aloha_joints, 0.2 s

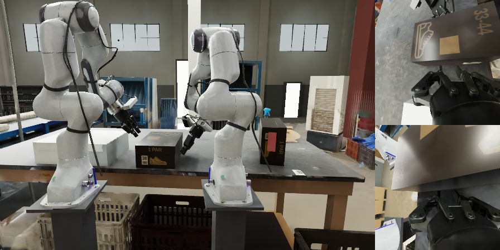R joints 15 20 -6 -136 48 123 74, 381 -124 43, -37 55 -74, 85 -11 -51, 44. L joints -5 -7 -8 -155 -69 146 -34, 413 137 146, 16 -56 -81, -96 12 -27, 44. Camera -883 -130 437, 98 -2 -19, -2 -100 0
[-0.090, -0.129, -0.143, -2.697, -1.201, 2.548, -0.585, 0.50, 0.256, 0.347, -0.104, -2.370, 0.846, 2.155, 1.289, 0.50]

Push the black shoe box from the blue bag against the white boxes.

[-0.058, -0.255, -0.140, -2.722, -1.048, 2.480, -0.749, 0.50, 0.268, 0.358, -0.078, -2.350, 0.873, 2.160, 1.302, 0.49]
